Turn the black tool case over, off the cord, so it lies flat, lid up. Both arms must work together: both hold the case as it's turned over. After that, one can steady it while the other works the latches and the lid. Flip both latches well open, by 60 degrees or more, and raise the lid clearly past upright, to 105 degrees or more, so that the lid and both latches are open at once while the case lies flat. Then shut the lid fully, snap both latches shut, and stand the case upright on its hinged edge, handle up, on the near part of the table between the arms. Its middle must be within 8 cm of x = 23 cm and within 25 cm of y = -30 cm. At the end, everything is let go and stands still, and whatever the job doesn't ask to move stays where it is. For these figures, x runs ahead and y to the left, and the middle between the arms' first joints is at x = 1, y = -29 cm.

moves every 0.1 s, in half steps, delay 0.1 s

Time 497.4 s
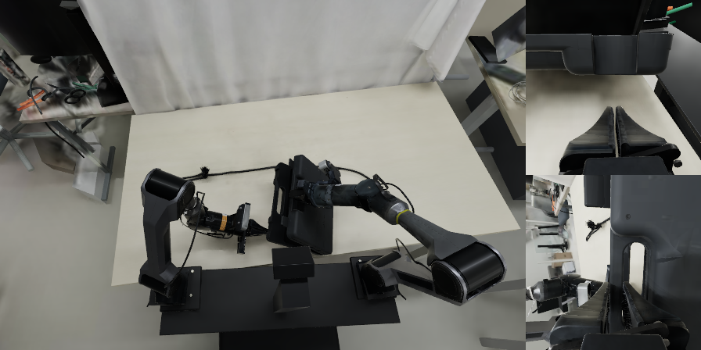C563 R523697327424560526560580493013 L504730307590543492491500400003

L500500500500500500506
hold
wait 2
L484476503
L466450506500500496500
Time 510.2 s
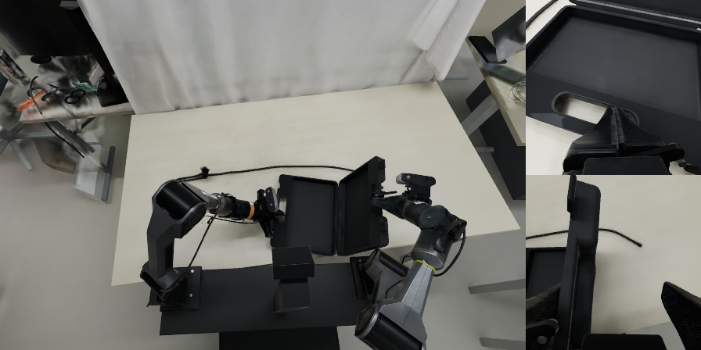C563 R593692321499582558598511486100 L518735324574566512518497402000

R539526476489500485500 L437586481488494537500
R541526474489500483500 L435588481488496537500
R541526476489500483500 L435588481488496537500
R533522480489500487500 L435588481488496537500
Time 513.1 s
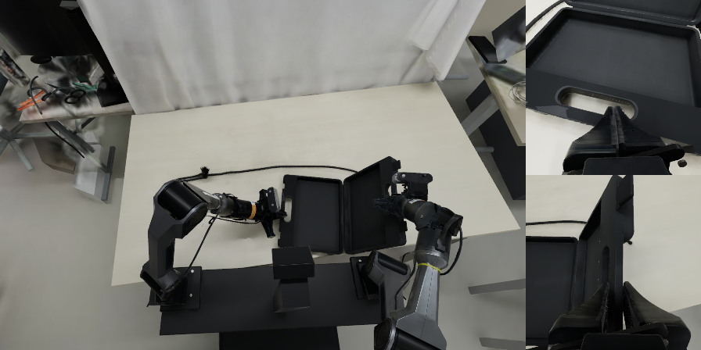C563 R595692321507584553599498489014 L519735324576564511517497401000

R453486524507506514490 L423594484488492541500
R435480521507506522490 L425592484488492541500
R415480518506508532490 L427592480488494541500
R399484515504508540490 L429594480488494541500
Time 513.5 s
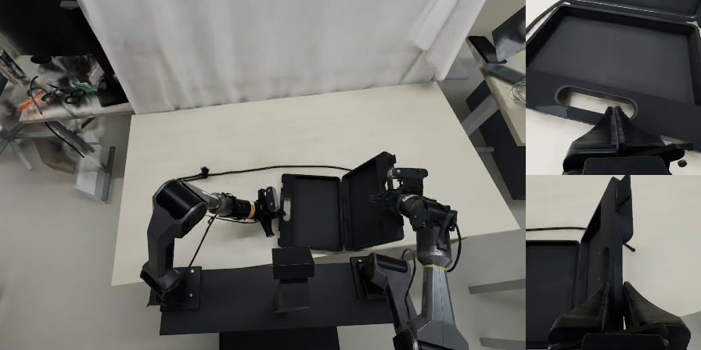C563 R591689324507583556600498490014 L518735325575565512518497402000

R419494508500508534490 L431594478488496541500
R420498506500506534488 L431592478488496541500
R416500506498504534489 L431592478488496541500
R426502506498504530490 L431592480488494541500
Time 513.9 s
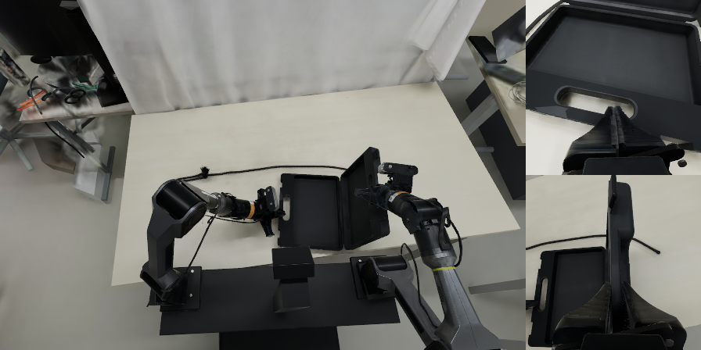C563 R580686326497581558599512489010 L518735325575565512518497402000

R419508508498506534491 L431592478488496541500
R403510511500508544491 L431592478488496541500
R403508511500510548491 L431592480488494541500
R393516515497512552491 L431592478488496541500
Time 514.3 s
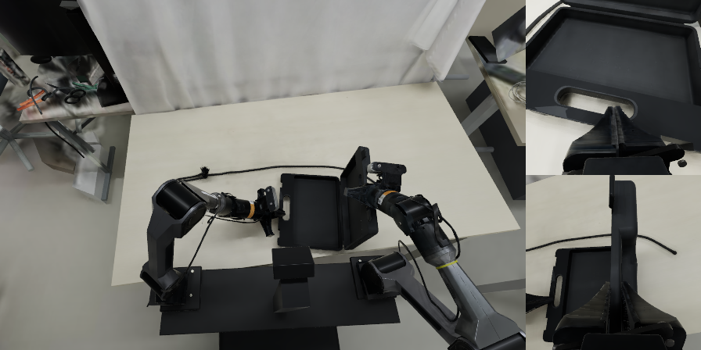C563 R571686326490580559598517493010 L518735325575565512519497402000

R385524516495512554489 L431592478488496541500
R395526515495512550488 L431592478488494541500
R397534511492512544487 L433592479488496541500
R399542511488510537486 L433592477488496539500
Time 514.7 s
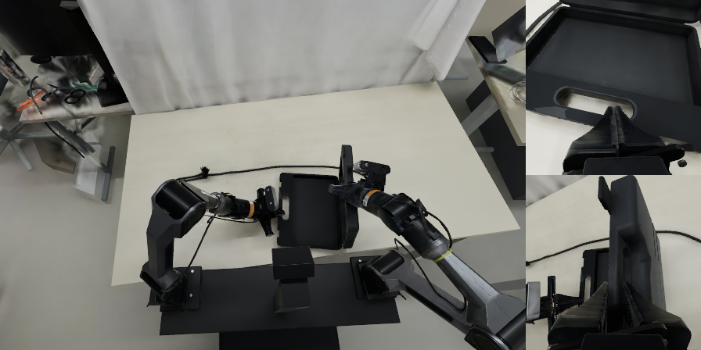C563 R558687328477577559594533494015 L518735325575565513519497402000

R413542510486510531485 L433592477488496541500
R423548510485510523485 L433592477488496541500
R435550509485508515490 L433594477488496541500
R443548509485508511490 L433592477488496539500
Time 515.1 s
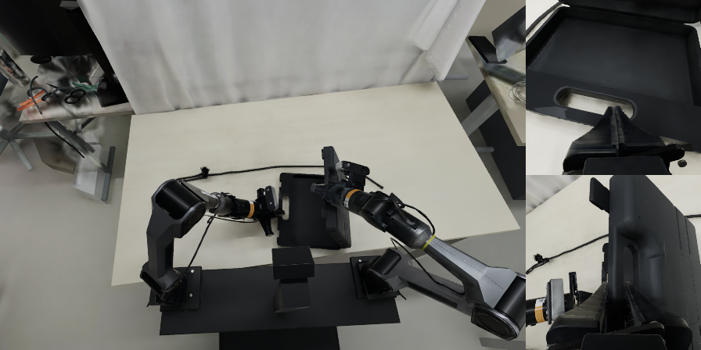C563 R544691329468577555590543494016 L518735325575565513519497402000

R462542508486510509490 L433592477488496539500
R474540507486510505490 L433592477488496541500
R482536507488510501490 L433592477488496541500
R486536507488510499490 L433592477488496541500
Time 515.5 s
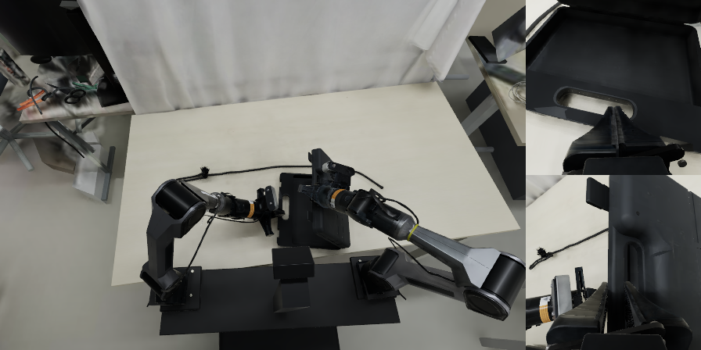C563 R537695329465578551589544493016 L518735325575565513519497402000

R490534507488510499490 L433592477488496541500
R494532508490510499490 L433594477488496541500
R496530508490510499490 L433594477488496541500
R496530508490510499490 L433592477488496541500
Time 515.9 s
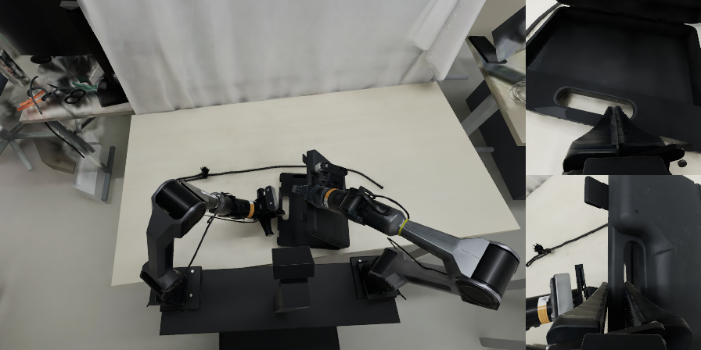C563 R533698330466580549590543492016 L518735325575565513519497402000

R498530508490510497490 L433592477488496541500
R502526508492510500490 L433592477488496541500
R506522506492510500490 L433592477488496541500
R510520507494510500490 L433592477488496541500
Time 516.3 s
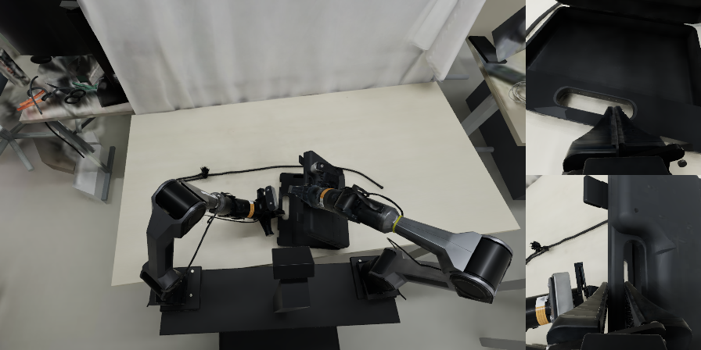C563 R531700330466582547590542492016 L518735325575565513519497402000

R510518507494510500490 L433592477488496539500
R510518507494510500490 L433592477488496539500
R512518507494510500490 L433592477488496541500
R512518507494510500490 L433592477488496541500
R512518507494510500490 L433592477488496541500
R512518507494510500490 L461554486493498524500
R512518507494510500490 L488514493498498506500
R512518507494510500490 L478488493498498504500
R512518507494510500490 L466464492498500504500
R512518505494510500490 L433460487498498506500
R514520499494508498490 L413460483500498506500
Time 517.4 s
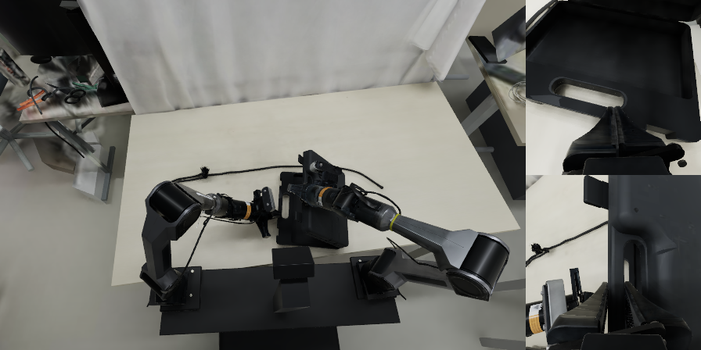C563 R531700331466581547590543491016 L513733323574567512520496402000

R498538492493504488490 L406476459497490516500
R483556487491500478490 L413488435495484528500
R471568484492498470490 L412496425494478534500
R467578482492498466490 L406502425496472536500
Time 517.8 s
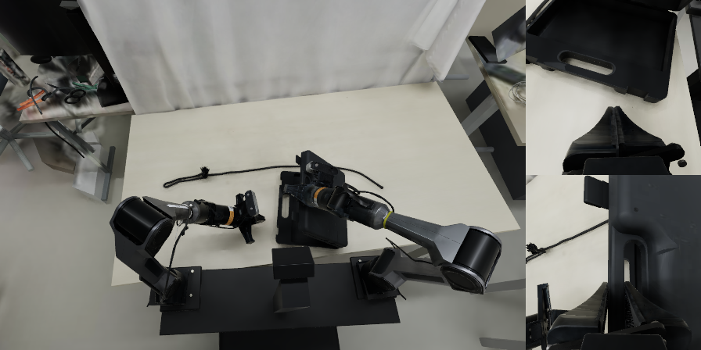C563 R528703331470583547592539491015 L499728316567573515526496404000

R471588480492500464490 L434504455499480524500
R477594479494500464490 L465504482501488514500
R483596477494500466490 L490500499504496506500
R489596477492502466490
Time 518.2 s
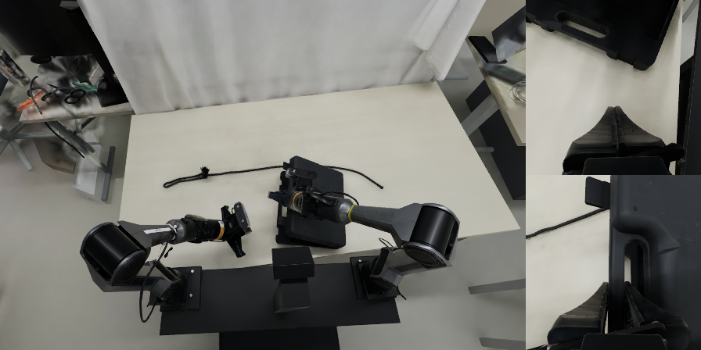C563 R521714332483587546597523492015 L489728308556581519536498407000

R497596478492502466490
R505594476494502466490 L498500504
R513570477493502474490 L498500504
R519544477495502482490 L498500504
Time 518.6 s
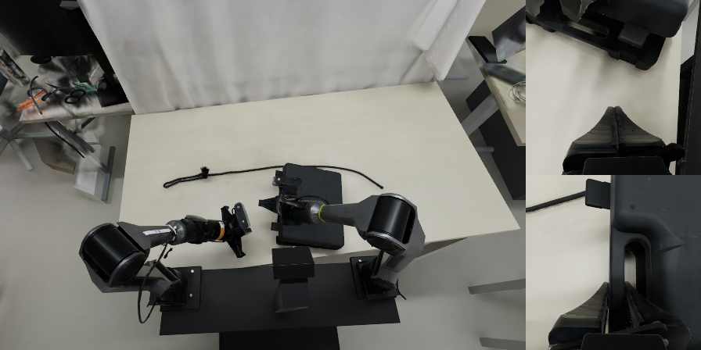C563 R517727331496590544599509492014 L489728308555581520536499407000

R521524481497502488490
R523518483497502490490
R523518483497502490490
R523518483497502490490
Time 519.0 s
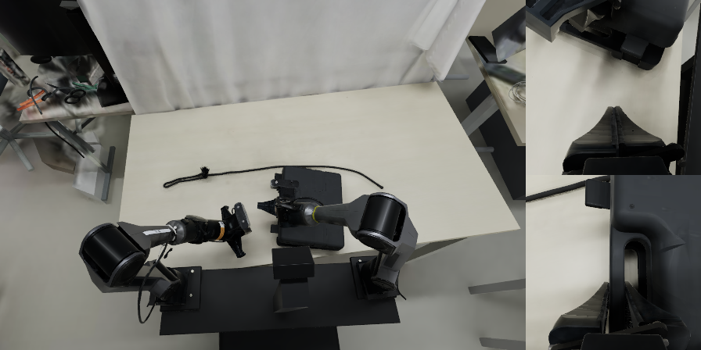C563 R516729331498590544599507491014 L489728308555581520536499407000

R523518483497502490490
R523516483497502490490
R523516483497502490490
R523516483497502490490
